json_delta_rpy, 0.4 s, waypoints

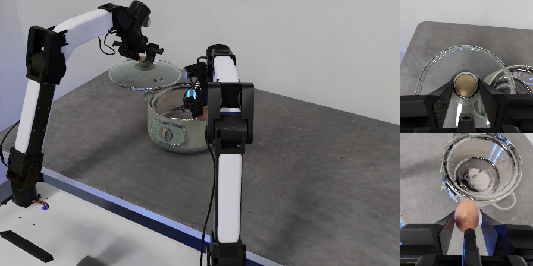R 378 -19 176, 26 46 -85, 89 -45 3, 42. L 522 272 214, 59 10 -80, 14 -99 -2, 45. Camera -586 -576 842, 72 42 -55, 50 -86 0

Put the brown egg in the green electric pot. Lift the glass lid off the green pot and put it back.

{"right": {"position": {"x": 32.6, "y": 50.2, "z": 7.5}, "rotation": {"roll": 5.1, "pitch": -2.3, "yaw": -13.6}, "grip": 0.36}, "left": {"position": {"x": 6.5, "y": 18.3, "z": 16.6}, "rotation": {"roll": 0.1, "pitch": -3.4, "yaw": 2.4}, "grip": 0.40}}
